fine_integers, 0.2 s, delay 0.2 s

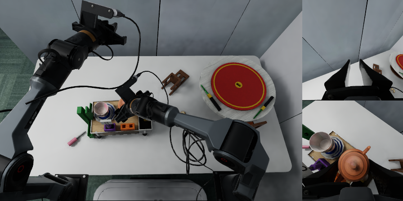R 300 94 130, 39 34 -85, 68 -73 2, 80. L 468 131 388, 85 -31 -42, -35 -94 -1, 27. Camera 2 12 837, 41 -2 -91, -1 -100 1
29984,9360,13039,-26594,-10623,-7609,7970,46784,13089,38808,24677,-4554,15722,2688

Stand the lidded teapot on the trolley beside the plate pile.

30207,9876,13293,-26358,-10475,-7881,7312,46790,13081,38822,24647,-4578,15734,2700
